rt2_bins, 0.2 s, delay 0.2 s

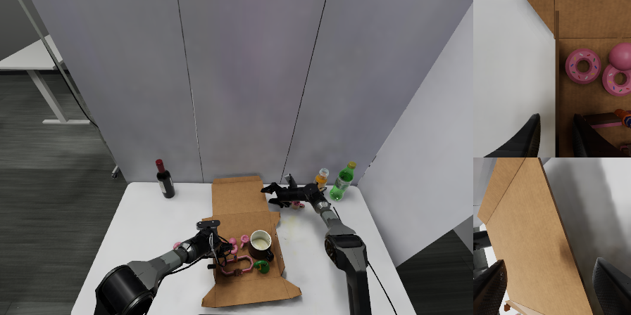R 571 -97 87, 35 73 -58, -21 -54 -81, 66. L 305 126 91, 26 3 -97, 13 -99 1, 25. Camera -46 32 945, 71 2 -71, 3 -100 1

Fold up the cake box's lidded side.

0 128 128 128 128 128 128 85 128 128 128 128 128 128 188
